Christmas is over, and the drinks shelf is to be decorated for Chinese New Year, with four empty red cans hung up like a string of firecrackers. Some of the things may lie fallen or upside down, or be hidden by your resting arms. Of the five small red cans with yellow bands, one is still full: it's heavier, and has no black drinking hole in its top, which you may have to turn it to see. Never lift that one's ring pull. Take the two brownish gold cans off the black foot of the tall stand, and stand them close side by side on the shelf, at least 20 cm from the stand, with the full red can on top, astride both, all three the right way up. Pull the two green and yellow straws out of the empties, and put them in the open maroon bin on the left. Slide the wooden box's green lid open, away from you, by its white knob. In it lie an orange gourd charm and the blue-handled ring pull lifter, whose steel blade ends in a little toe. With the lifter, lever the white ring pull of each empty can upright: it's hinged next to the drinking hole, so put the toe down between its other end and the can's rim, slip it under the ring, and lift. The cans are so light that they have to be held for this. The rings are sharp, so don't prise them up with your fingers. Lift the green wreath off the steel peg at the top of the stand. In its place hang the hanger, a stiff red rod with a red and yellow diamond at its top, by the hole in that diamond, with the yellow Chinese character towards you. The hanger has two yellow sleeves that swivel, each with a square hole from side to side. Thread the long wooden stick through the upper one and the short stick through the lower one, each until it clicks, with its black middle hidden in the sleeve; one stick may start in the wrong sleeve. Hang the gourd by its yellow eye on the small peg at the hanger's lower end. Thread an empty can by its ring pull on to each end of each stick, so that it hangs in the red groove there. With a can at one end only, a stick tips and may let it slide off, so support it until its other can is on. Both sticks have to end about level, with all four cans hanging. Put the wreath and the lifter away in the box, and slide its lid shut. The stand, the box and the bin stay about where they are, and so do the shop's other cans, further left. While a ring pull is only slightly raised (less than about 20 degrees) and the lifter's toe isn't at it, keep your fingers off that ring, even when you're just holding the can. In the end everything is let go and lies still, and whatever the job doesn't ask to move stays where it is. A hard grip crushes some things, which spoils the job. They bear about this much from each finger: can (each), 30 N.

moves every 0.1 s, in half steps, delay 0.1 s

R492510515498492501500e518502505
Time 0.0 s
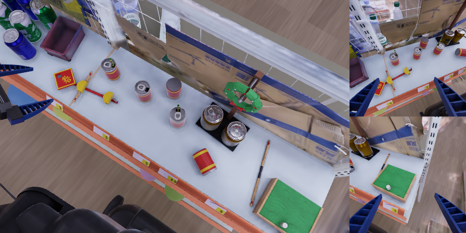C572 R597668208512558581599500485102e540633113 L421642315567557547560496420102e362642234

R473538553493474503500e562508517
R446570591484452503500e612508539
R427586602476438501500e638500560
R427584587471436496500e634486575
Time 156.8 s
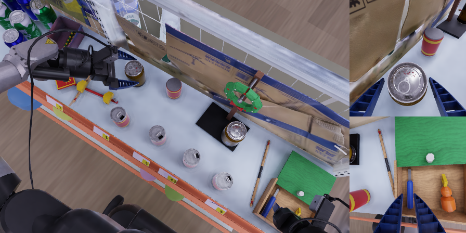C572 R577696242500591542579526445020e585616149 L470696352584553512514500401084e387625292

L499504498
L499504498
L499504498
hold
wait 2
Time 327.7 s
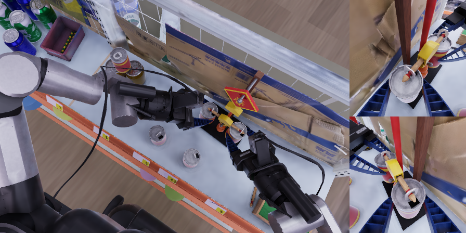C572 R548691298467550580593500538052e589648178 L531690313587549504505500400051e423610303

R505512496489500486490 L504504494489500487490
R505510496487498482490 L502508499486498485490
R502508495488498484490 L502508499486498485490
R499504498493500490490 L500506500491500491490
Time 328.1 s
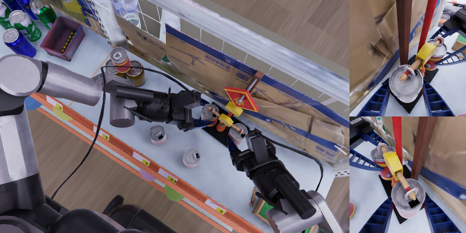C572 R550693296474560575592493538052e590647180 L532690311592540500504491401051e421615304

R496500500 L498504501
R496502500498500501534 L500500500500500500534
R497502499498500501534 L500500500500500500534
R497502499498500501525 L500502500500500500524
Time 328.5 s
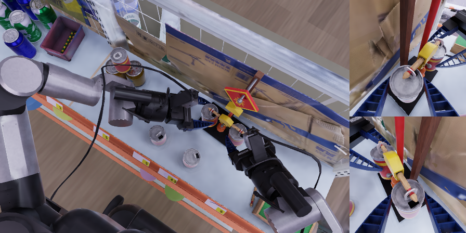C572 R550693296475561575592492538079e590646181 L532691311592539499504489401079e420617305

R499504498500500500506 L500502500500500500505
hold
hold
hold
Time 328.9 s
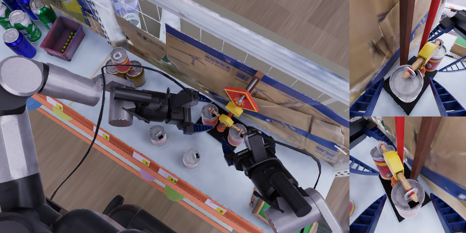C572 R550693296475561575592492538085e590646181 L532691311592539499504490401084e420617305

R501496493 L493496499
R503492488 L487494500
R507488488 L483492502
R508486489 L485494501
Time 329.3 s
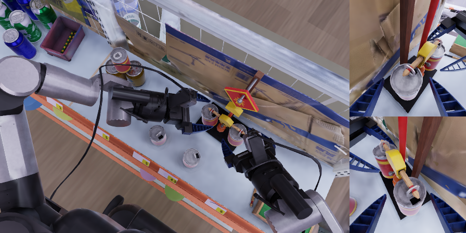C572 R550692294474562574592492538085e590645180 L530690311592539499504489401084e419616304

R506488490 L487494500
R507488492 L487494500
R505490493 L487494500
R505490493 L488496499
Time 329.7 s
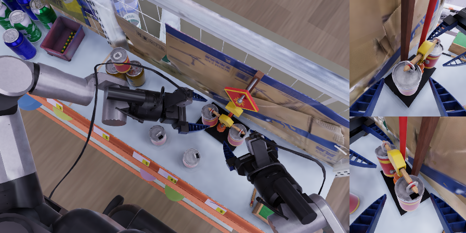C572 R551691293474562575592492538085e591643178 L527689312592539499504489401084e416615304

R505492493 L490496498
R506492495 L491496500
R506492495 L493496499
R505492496 L493498499
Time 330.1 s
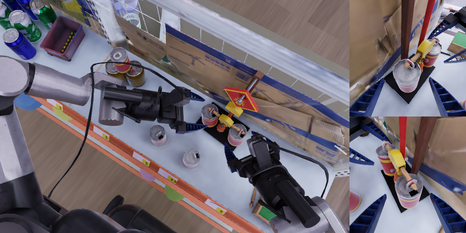C572 R551690291474562574592492538085e591641176 L526688312592539499504489401084e414615303

R505494496 L493496499
R505492496 L491496500
R505492496 L491496500
R505492496 L491498500
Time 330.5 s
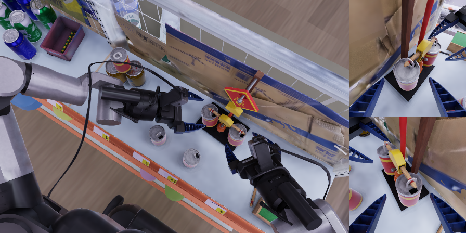C572 R551689290474562575592492538085e591640175 L524688312592539499504489401084e413614303

R504494494 L493496499
R505492496 L493496499
R505492496 L493496499
R505492496 L494496501
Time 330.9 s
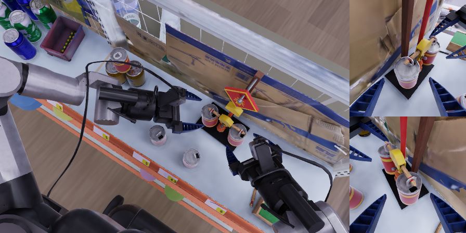C572 R552688289474562575592492538085e591639174 L523687311592539499504489401084e412614302

R504496498 L496498500
R504498500
hold
R503498501
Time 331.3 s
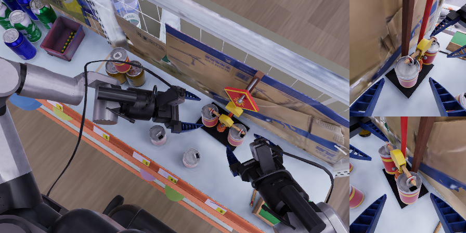C572 R552688289474562575592492538085e591639174 L523687312592539499504489401084e412613302

R504498500
R503498501
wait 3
L505486502501500497500e499494498
L512452507506504490500e502480495
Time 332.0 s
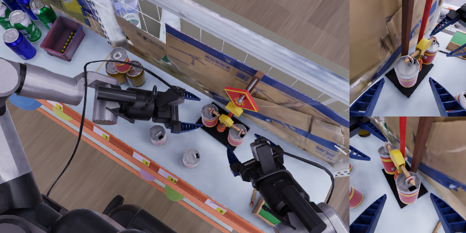C572 R552687289475561575592492538085e591639174 L523686312592539499504490401084e411612302

L520416508509510482500e502466490
L518400505511514481500e501460488
L513408498510516484500e500462487
L505438497508512489500e500474491
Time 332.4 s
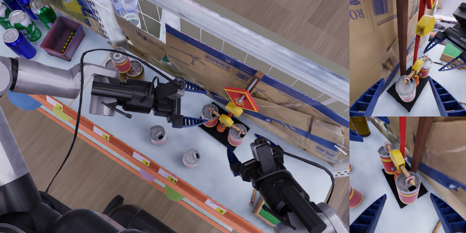C572 R552687289475561575592492538085e591639174 L526669311596527492493495400084e412607300

L501474502505504496500e500490496
L499496503
hold
hold
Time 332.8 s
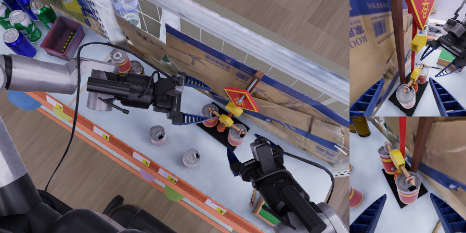C572 R552687289475561575592492538085e591639174 L526665311596526491491498400084e412604299

hold
L504496503e503500501
L512482507502504495500e512498503
L521462512505512491500e524494504
L528450511507520492500e535490503
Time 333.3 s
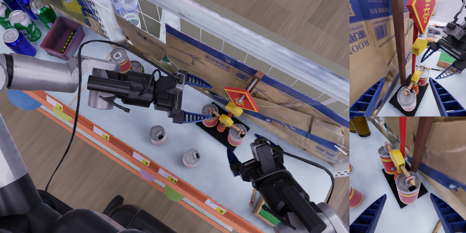C572 R552687289475561575592492538085e591639174 L528662312597523487487498401084e414604299

L529446506510524493500e542488504
L526448499510530497500e547486501
L518458491510534506500e551486500
L510470488511532513500e550484498
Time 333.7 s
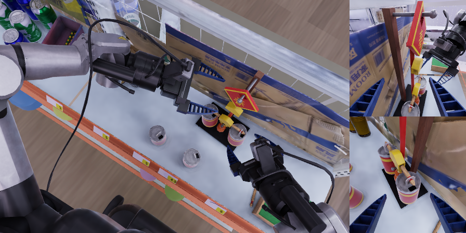C572 R552687289475561575592492538085e591639174 L533652312592523468467503406084e422601300

L503482488510530520500e549484496
L494494492510526524500e547486495
L490498498510520524500e539488494
L489502501506512522500e529490495
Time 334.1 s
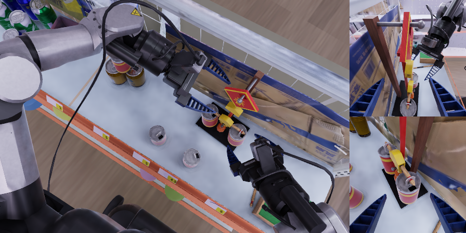C572 R552687289475561575592492538085e591639174 L531650309580539454449501414084e431599299

L495500503505506515500e518494496
L499500503503502505500e508498498
hold
hold
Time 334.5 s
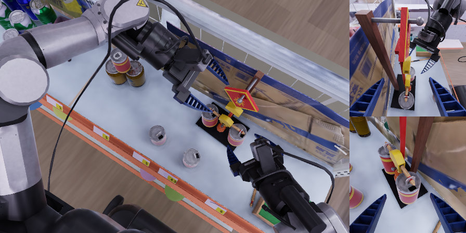C572 R552687289475561575592492538085e591639174 L531650310576544452447500415084e434598299

hold
hold
L507504497500500500492
L512506492500500500492
L514508491500502500484
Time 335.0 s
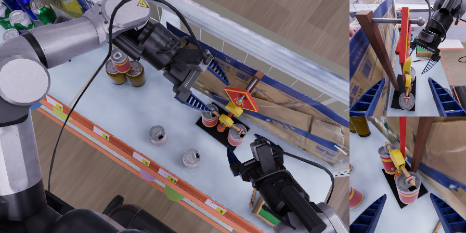C572 R552687289475561575592492538085e591639174 L532650309576544453448500415077e434598299

L511508490500502500484
L510508493500500500484
L510506493500500500484
L509506491500500500484
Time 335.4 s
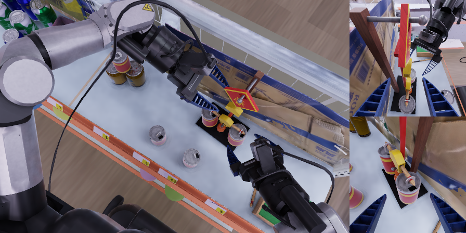C572 R552687289475561575592492538085e591639174 L534652308576545453447500415053e436598299

L509506491500500500484
L507504492500502500489
L508502494500502500494
L507504497
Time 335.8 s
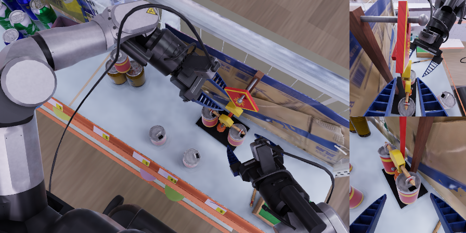C572 R552687289475561575592492538085e591639174 L535653307576545452447500415036e437599299

L507504497
L506504495e495510504
L506504495e494510505
L505504496
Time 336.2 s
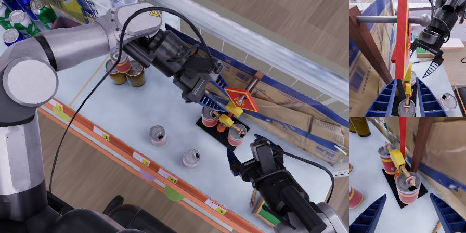C572 R552687289475561575592492538085e591639174 L537653306576545452447500415036e437599299

L505504496
L506506495
L505506493
L506504495
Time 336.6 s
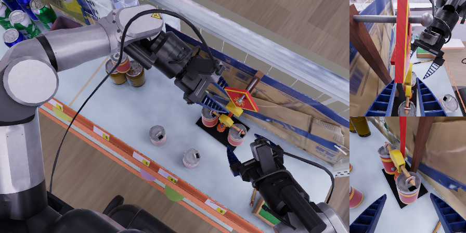C572 R552687289475561575592492538085e591639174 L538654305576545453447500415036e437600299

L503502496500500500492
L501502497500500500492
L499500498499500498484
L500500500499500498484
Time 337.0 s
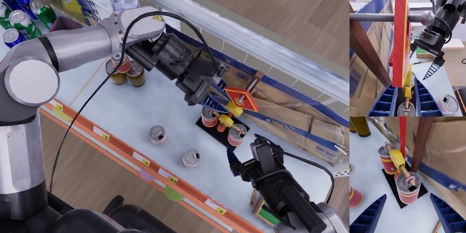C572 R552687289475561575592492538085e591639174 L538654305576545452447500415024e437600299

L500500500498500501485
L500500500500500500489
L500500500500500500493
L500500500500500500493
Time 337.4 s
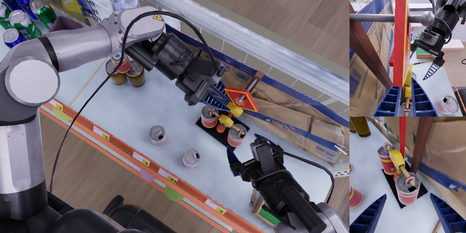C572 R552687289475561575592492538085e591639174 L538654305576544452447500415017e437600299

L500500500500500500493
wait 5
R499502498496500502500e501498502
R494510492491504504500e502494508
R493520486481508507500e502492519
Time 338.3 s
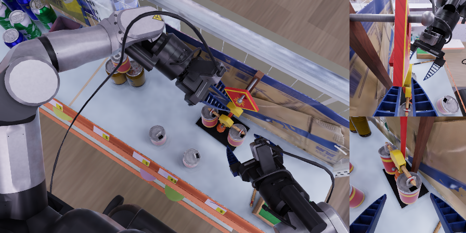C572 R552688289475563574593494537085e592638175 L538654305576544452447500415017e437600299

R487530473470512508500e503486530
R489532468465518506500e505482538
R492532460462522503500e503476543
R498530450460526500500e502472546
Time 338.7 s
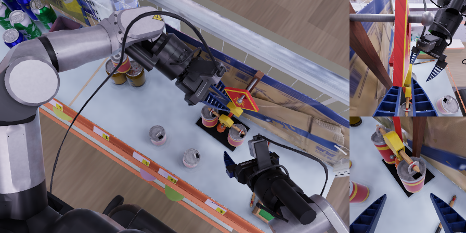C572 R550695282480578559597507523085e592634181 L538654305576544452447500415017e437600299

R510524444457530494500e500466547
R522516440459534489500e499462547
R536504442465538483500e495460545
R545496441470538479500e494458538
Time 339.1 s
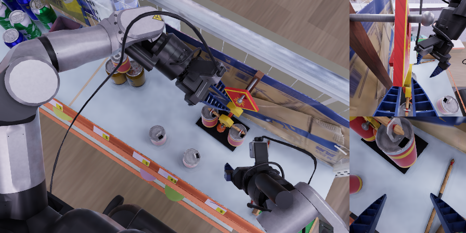C572 R556699269499593537600503495085e592628190 L538654305576544452447500415017e437600299

R548486443475536476500e492460535
R548480452481534474500e491462531
R543478461487528477500e493468526
R532480469489520483500e493476517
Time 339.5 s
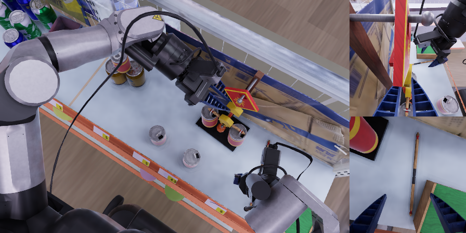C572 R565695259522595521594484470085e591621196 L538654305576544452447500415017e437600299

R521486479493512490500e496484511
R507494492497504495500e498492505
R503500496
hold
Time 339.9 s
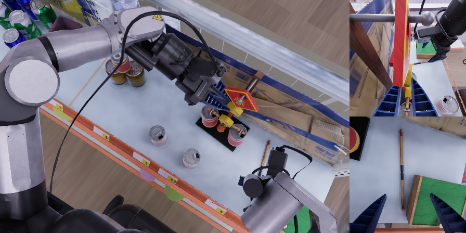C572 R568693257528594518592479466085e590618197 L538654305576544452447500415017e437600299

R500500496
hold
hold
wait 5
R500512500500500500460
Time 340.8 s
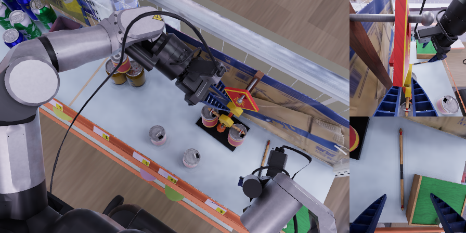C572 R568693257528594517592479466085e590619197 L538654305576544452447500415017e437600299

R500524500500500500460
R497534499499500503460
R495536498499500503464
R497534499498502501476
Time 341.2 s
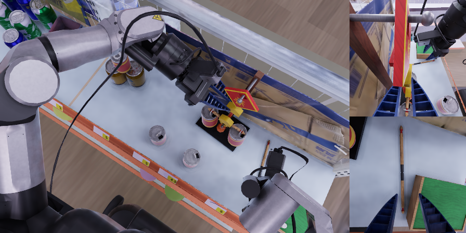C572 R568698257528594518592479466027e590621198 L538654305576544452447500415017e437600299

R497526499498502501490
R498526501
R498528501
R497530499e498504505
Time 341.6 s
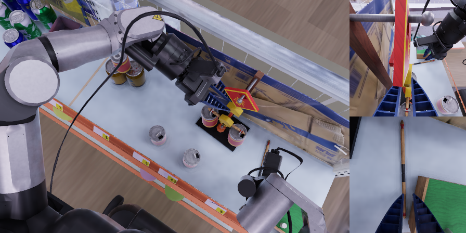C572 R568703257528594517591479465017e590623199 L538654305576544452447500415017e437600299

R497526499e498504505
R501520502
R499520503
R498520501
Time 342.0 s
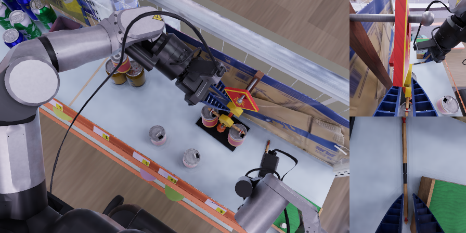C572 R568707257528594517591479465017e590624199 L538654305576544452447500415017e437600299

R498518501
R498512501500502500483
R499506498500502500483
R500502500500500500495
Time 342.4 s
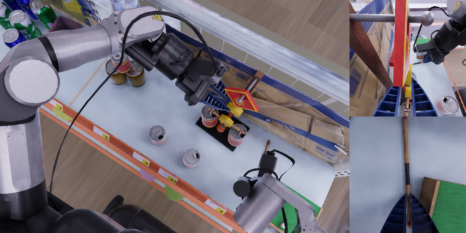C572 R568709257528594517591479465006e590625200 L538654305576544452447500415017e437600299

R500502500500500500495
R500502500500500500495
R500490500
R500478500
R499468503
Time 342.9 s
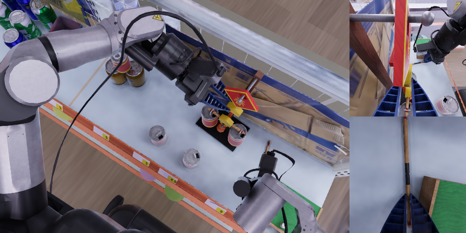C572 R568708256528595516591479465006e590625199 L538654305576544452447500415017e437600299

R500466504
R500476504
R500488504
R500494504
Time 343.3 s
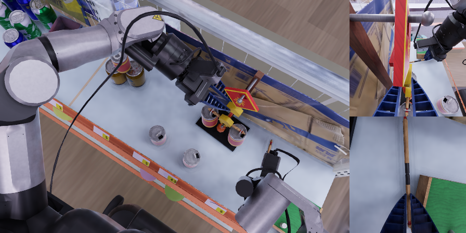C572 R568704257528594516591479465006e590623199 L538654305576544452447500415017e437600299

R499496503
R499496503
R501496502
R502496504
R499498503
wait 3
R501494502499498503495e501496497
R503476505496494506495e503488492
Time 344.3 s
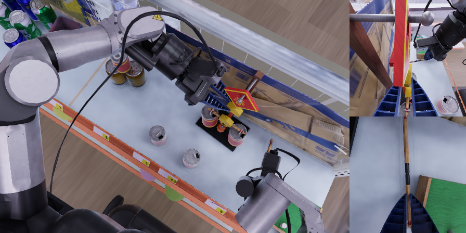C572 R567703257527595516592479466006e590622198 L538654305576544452447500415017e437600299

R504454513496490511495e502480486
R503440521498486514495e503476483
R502440521500486513495e501478484
R502456517503492510495e501486488
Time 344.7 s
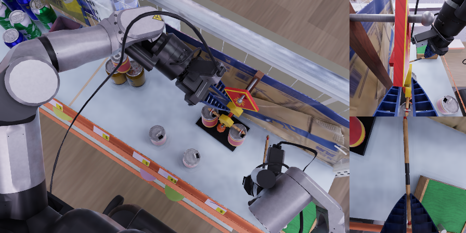C572 R567693259517597515596487477006e590619196 L538654305576544452447500415017e437600299

R503480507e501494493
R503496501
hold
hold
